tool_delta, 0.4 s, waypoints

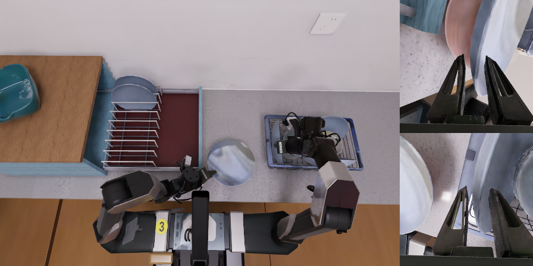R 315 856 303, -24 90 36, 97 19 18, 20. L 56 937 206, 74 54 41, 46 -84 28, 19. Camera 1025, 0 92 38, 100 -1 0

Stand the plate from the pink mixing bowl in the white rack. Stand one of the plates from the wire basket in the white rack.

R501499502500500500480 L501501501500500499481
